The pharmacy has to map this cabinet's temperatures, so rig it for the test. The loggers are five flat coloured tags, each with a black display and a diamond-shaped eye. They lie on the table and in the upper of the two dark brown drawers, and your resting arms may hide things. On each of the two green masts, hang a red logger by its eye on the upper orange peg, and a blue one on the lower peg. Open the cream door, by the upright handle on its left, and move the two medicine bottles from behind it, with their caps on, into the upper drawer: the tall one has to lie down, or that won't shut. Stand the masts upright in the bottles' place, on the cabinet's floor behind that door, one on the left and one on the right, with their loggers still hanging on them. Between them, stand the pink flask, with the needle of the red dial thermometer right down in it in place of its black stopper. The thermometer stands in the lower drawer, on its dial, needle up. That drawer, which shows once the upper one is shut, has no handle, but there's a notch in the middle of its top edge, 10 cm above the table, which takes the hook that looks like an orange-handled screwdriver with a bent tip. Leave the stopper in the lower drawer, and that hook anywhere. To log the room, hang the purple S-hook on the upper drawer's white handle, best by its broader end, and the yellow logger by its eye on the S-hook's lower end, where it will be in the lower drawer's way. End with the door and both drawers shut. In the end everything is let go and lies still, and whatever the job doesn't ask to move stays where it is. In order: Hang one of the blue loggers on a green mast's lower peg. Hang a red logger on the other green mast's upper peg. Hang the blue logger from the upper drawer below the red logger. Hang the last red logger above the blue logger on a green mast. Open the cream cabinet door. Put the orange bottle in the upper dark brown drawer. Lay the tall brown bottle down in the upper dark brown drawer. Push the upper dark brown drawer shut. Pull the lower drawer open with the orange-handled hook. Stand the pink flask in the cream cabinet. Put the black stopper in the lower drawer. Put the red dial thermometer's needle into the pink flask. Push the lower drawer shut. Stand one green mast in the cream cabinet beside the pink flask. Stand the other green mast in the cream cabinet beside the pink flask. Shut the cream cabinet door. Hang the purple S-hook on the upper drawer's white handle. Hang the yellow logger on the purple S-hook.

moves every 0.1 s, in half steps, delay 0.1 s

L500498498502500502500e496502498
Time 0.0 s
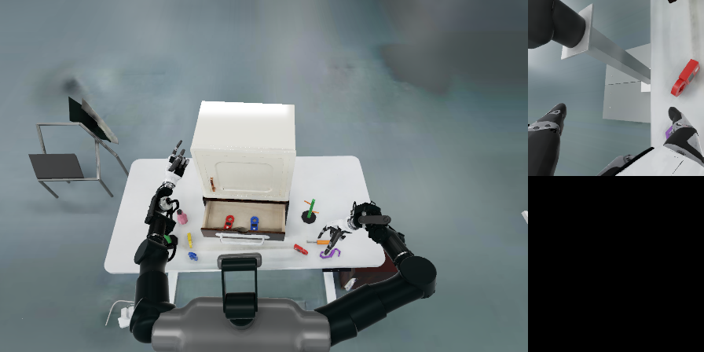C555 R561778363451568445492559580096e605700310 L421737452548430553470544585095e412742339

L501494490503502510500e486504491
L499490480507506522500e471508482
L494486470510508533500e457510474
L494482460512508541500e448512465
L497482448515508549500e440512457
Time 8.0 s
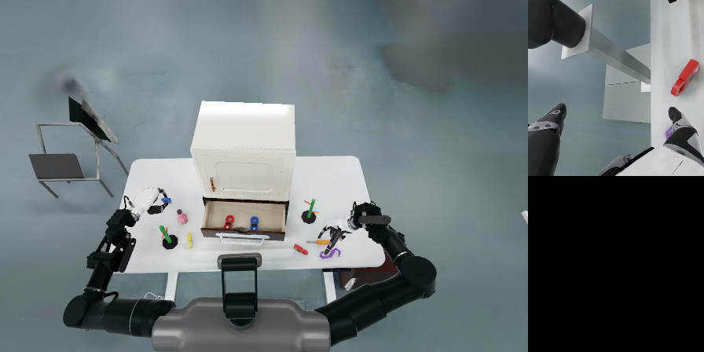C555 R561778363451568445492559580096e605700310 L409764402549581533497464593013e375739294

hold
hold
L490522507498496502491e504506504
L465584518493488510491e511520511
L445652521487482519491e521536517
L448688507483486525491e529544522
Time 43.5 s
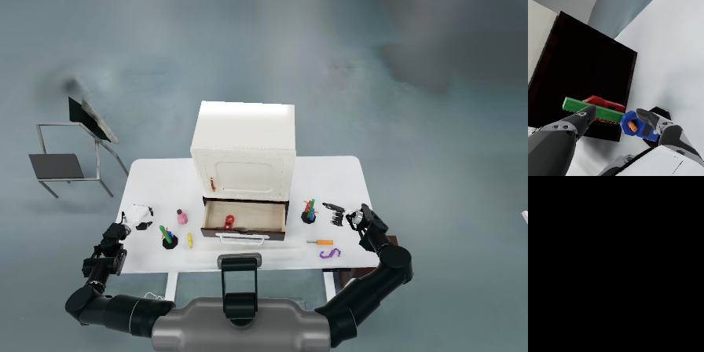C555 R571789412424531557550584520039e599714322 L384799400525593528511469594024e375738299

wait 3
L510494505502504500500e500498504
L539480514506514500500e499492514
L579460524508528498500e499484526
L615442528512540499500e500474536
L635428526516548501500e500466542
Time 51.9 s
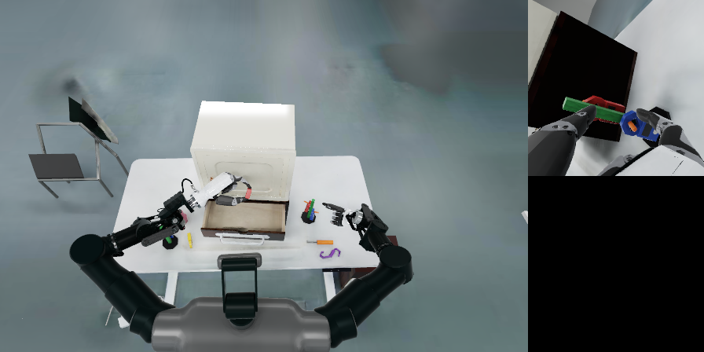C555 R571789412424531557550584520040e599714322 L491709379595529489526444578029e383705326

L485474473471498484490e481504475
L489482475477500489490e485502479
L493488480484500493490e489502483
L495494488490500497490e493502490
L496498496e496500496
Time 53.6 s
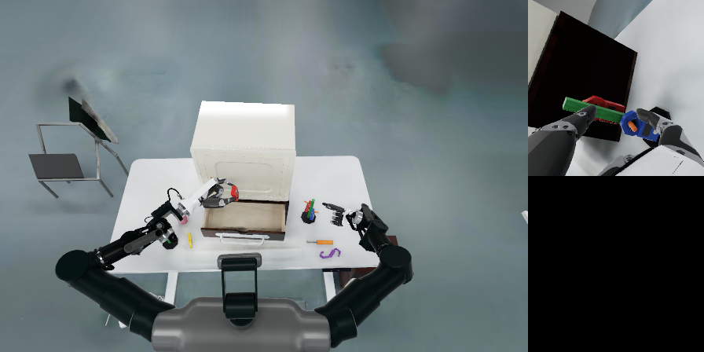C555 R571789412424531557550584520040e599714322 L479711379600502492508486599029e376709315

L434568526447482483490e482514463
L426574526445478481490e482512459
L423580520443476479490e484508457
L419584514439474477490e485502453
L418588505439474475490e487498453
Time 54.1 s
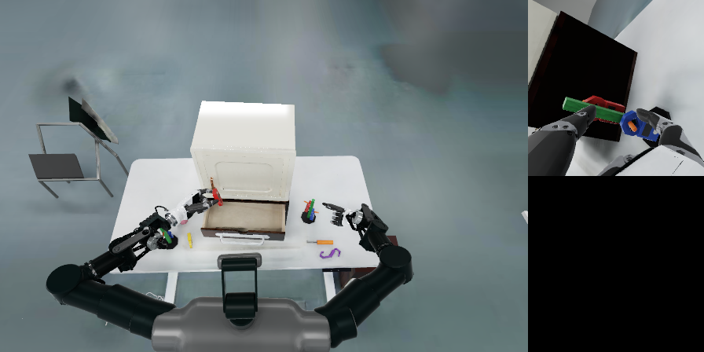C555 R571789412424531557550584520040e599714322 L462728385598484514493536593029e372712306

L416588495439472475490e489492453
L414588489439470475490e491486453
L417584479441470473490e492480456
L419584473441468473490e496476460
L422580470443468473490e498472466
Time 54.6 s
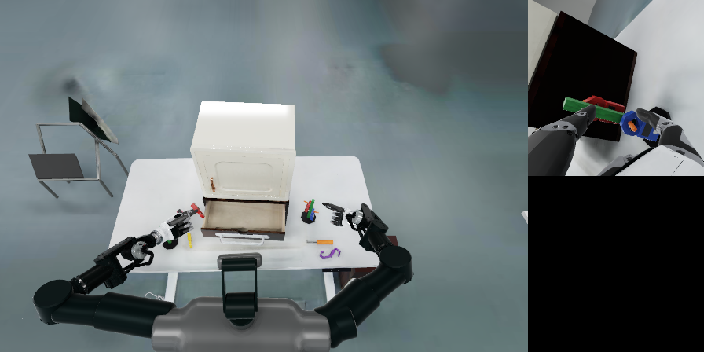C555 R571789412424531557550584520040e599714322 L441749383584476550489581557029e369709294

L424574466447466473490e502468470
L426568464451464475490e503464476
L432564460453466475490e505462482
L436558458457466476490e507462488
L438552461461466480490e508464494
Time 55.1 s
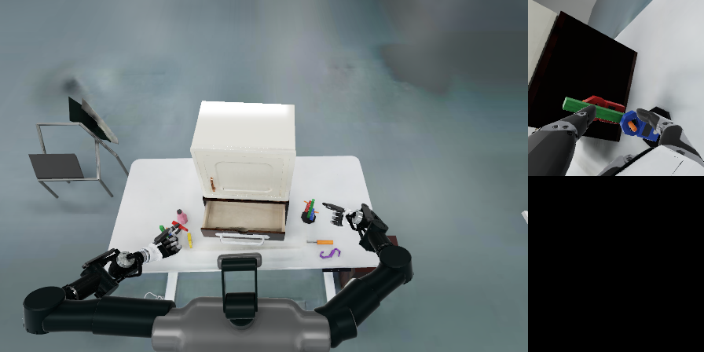C555 R571789412424531557550584520040e599714322 L423766375557487581503599514029e370701288

L442548463463466482490e508466500
L448542465467468482490e510468505
L454538465471470484490e509470511
L456540465471470486490e511470517
L460540464473474488490e509476519
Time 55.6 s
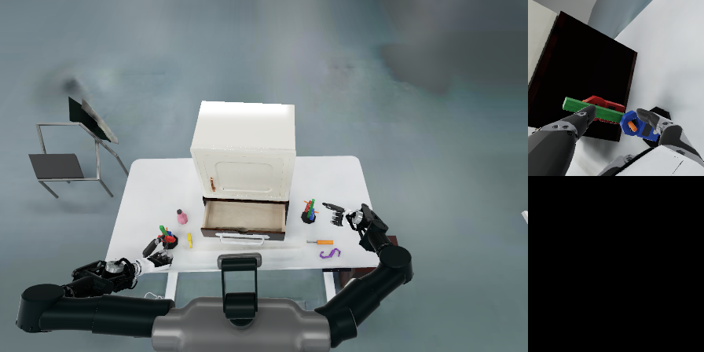C555 R571789412424531557550584520040e599714322 L409776367529506595521597488029e372693289

L466534468476476491490e509480517
L469526476482478493490e507486516
L477520479486484493490e505488514
L483518481488488495490e505492512
L487512489492490498490e503494510
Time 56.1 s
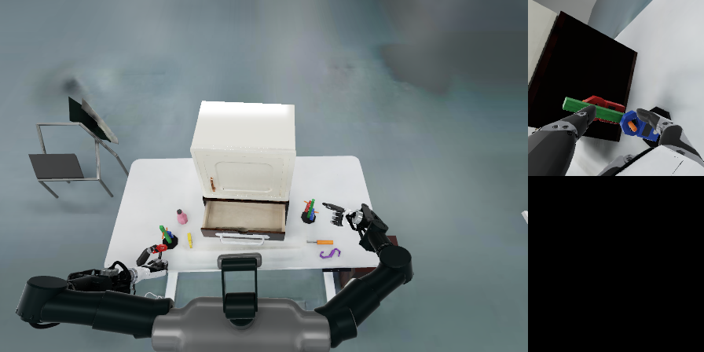C555 R571789412424531557550584520040e599714322 L402783360511521597533592477029e374689293

L492508494496494498490e502498506
L498504496e500500502
hold
hold
hold
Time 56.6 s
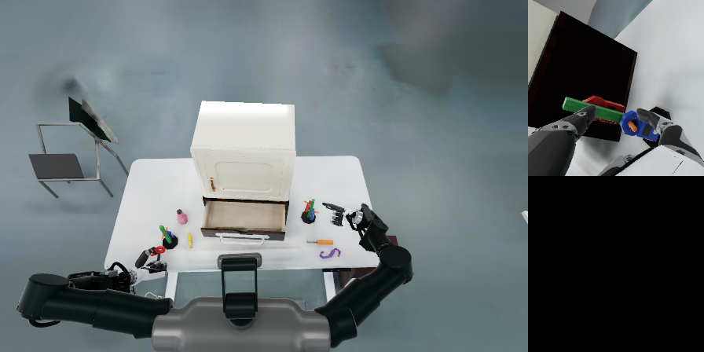C555 R571789412424531557550584520040e599714322 L400785359508523597535590476029e374689293

hold
L499500510
L501502518502496498490
L500504532504492498490
L502506542504492496490
L502504544504494496490
L500504540504494496490
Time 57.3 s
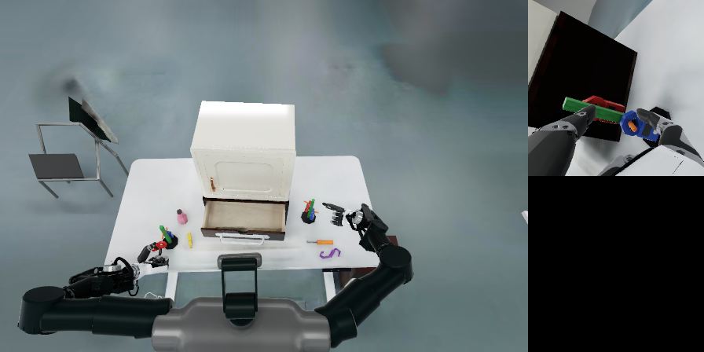C555 R571789412424531557550584520040e599714322 L400786365504522597536591478029e371698287

L500502536504496496490
L498502534
L498504530
L498504528
L499502520
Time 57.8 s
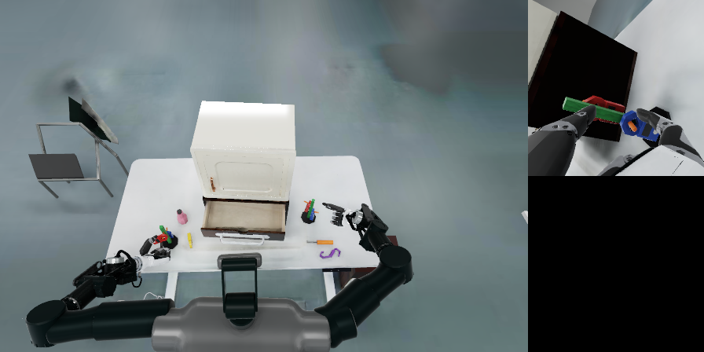C555 R571789412424531557550584520040e599714322 L399788373503521598538590480029e369712283

L499500514
L500500506500500500522
L500500504500500500522
L500500502500500500517
L500502500500500500505
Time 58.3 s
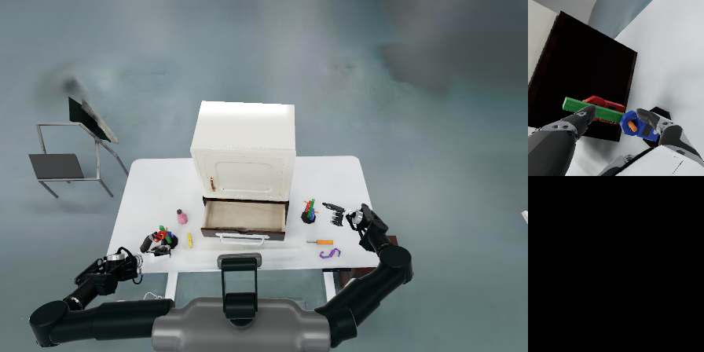C555 R571789412424531557550584520040e599714322 L399788376503521598538590480039e369715283

hold
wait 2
L501500486
L502500470
L504484460e503418512
L502468458e514380539
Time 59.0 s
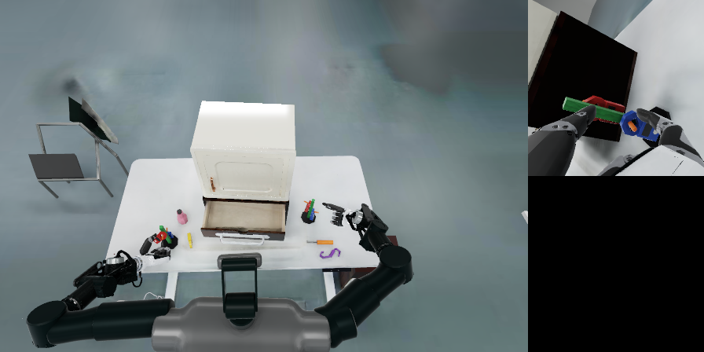C555 R571789412424531557550584520040e599714322 L400787373502520598539590481040e369711283

L500466464
L497466474498504504500
L499482486e524440539
L498498494e513472525
L500506492
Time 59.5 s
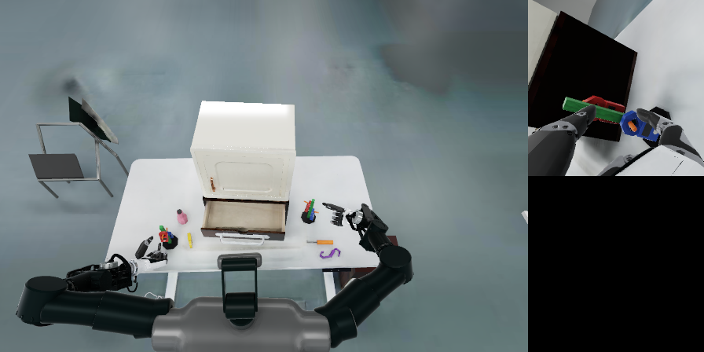C555 R571789412424531557550584520040e599714322 L400780367503520598539590481040e374689292

L500502496
hold
hold
hold
hold
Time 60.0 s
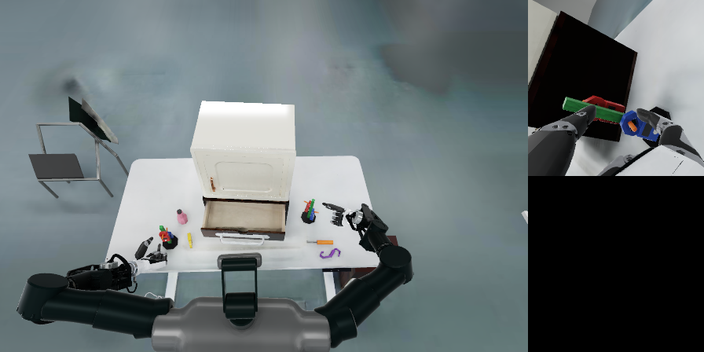C555 R571789412424531557550584520041e599714322 L399780366503520598538590480040e374689293

hold
L510494505504500496500e496508494
L529478518515498485500e487526479
L556456533530498470500e478552465
L584432545540502456500e474576461
L601414550545506446500e478594469
L612404544547508445500e485604481
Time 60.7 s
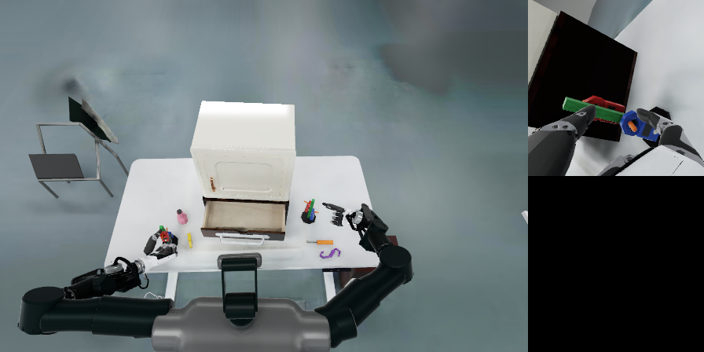C555 R571789412424531557550584520041e599714322 L412770373506498600559581498040e370699288

L608402534543510448500e492602498
L595412521534512458500e500582508
L561440511524510473500e501552510
L526474503509504488500e502522506
L506492502
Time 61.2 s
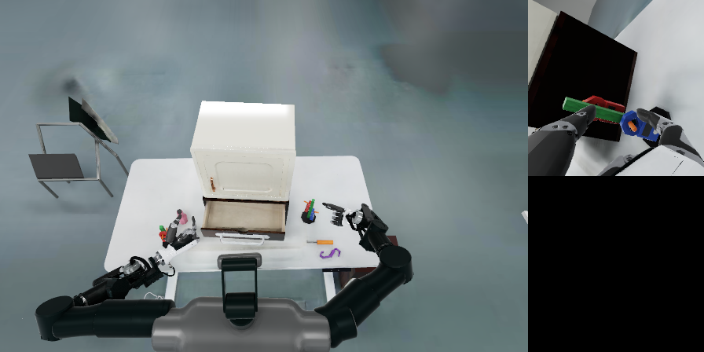C555 R571789412424531557550584520041e599714322 L434751379508467594583555512040e369718287

L500498502
hold
hold
L500498506502498496500e502512502
L503490522509496488500e504534508
L510482541515494481500e511562521
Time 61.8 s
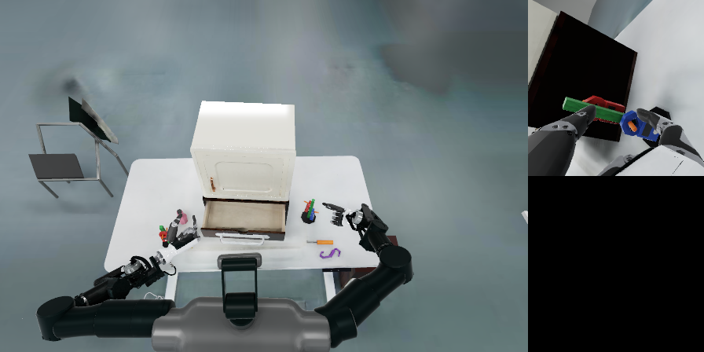C555 R571789412424531557550584520041e599714322 L434750380506466594584552514040e369721288

L523474553518494473500e520582537
L543470558520496467500e533592552
L563466560520500465500e546592567
L581462555518504467500e556582575
L588460545516506471500e558564575
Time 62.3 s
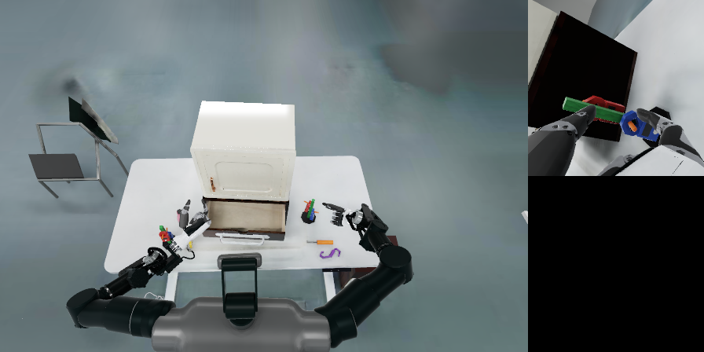C555 R571789412424531557550584520041e599714322 L443743393493452587594527523040e376739298

L578466530511508479500e551544563
L553476517507506486500e534524540
L524488507504502494500e515510519
L508498502
hold
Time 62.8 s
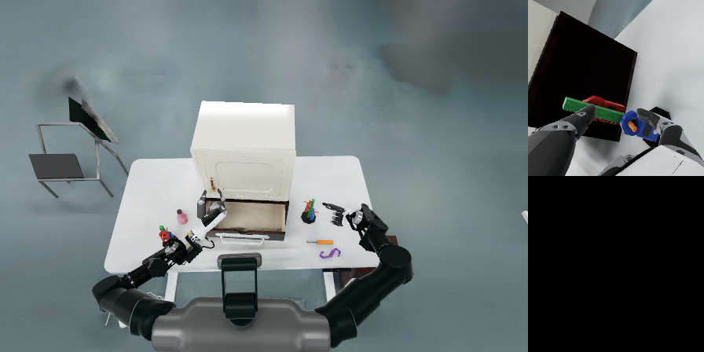C555 R571789412424531557550584520041e599714322 L456738399489447584597513520040e385748310

hold
hold
L501498516500500500484
L500498530500500500484
L500496536500500500492
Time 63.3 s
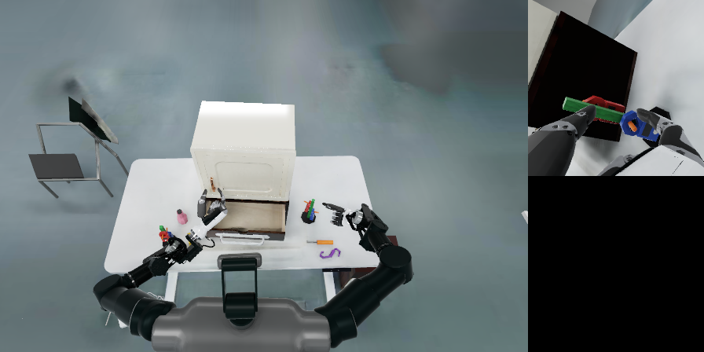C555 R571789412424531557550584520041e599714322 L456738401490447584597513520034e386748311

L500496538
L501496524502500500473
L500496508502500500473
hold
hold
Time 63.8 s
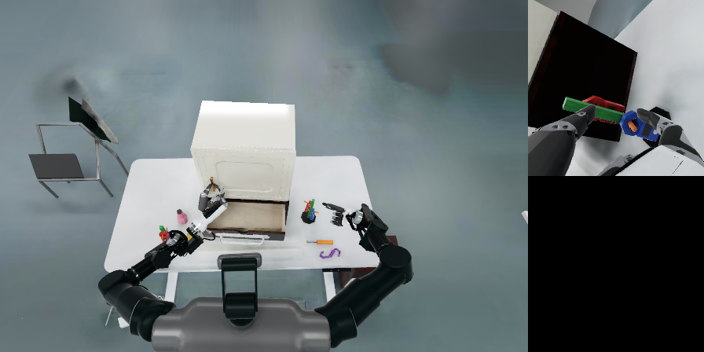C555 R571789412424531557550584520041e599714322 L456737407489447584597513520008e388749314

hold
L502498492502500502496
L503498484504500504496
L504498466510498507496
L505498452515496511496
L507500442517496513496
L509500440517496513496
